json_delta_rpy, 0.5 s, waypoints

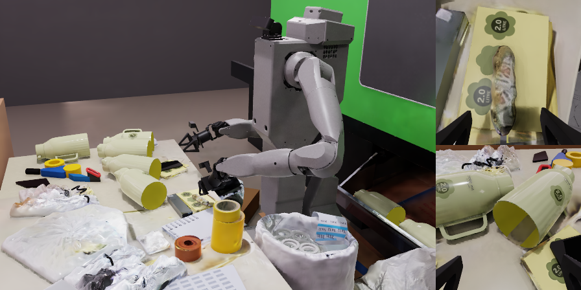R 444 -252 180, 93 -1 -36, -2 -100 -2, 89. L 431 77 82, 19 -61 -77, -95 -31 1, 63. Camera 970 1699 925, -32 -88 -34, -94 34 0

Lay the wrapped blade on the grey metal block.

{"right": {"position": {"x": -0.8, "y": -1.2, "z": -2.2}}, "left": {"position": {"x": 16.1, "y": -28.5, "z": -49.3}, "rotation": {"roll": -0.3, "pitch": -0.5, "yaw": -0.3}}}
